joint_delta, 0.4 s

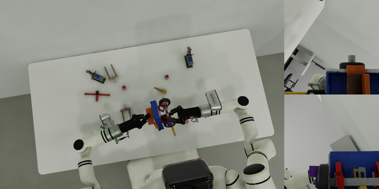R joints 16 107 -90 -59 118 91 -79, 280 -49 227, 8 100 -2, 86 -7 -51, 22. L joints -11 -109 93 60 -124 -85 -13, 303 43 253, 16 -98 7, 50 15 85, 6. Camera 222 81 1385, 16 -3 -99, -25 -97 -1

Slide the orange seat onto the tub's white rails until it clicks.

R501500501500500500500478 L509488508474509491531494
